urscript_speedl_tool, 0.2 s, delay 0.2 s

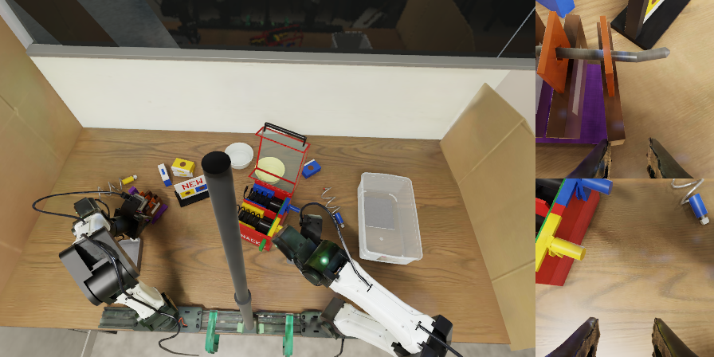R 124 808 292, 8 83 55, 99 -2 -11, 33. L -396 926 425, 39 73 56, 87 -9 -48, 24. Camera 1008, 2 84 54, 100 -2 0

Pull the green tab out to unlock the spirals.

speedl(in_tool([-0.055, -0.122, 0.020, -0.13, -0.04, 0.17]), a=5) # right
rq_move(161) # right
speedl(in_tool([-0.003, 0.002, -0.055, -0.02, -0.01, -0.02]), a=5) # left
rq_move(189) # left
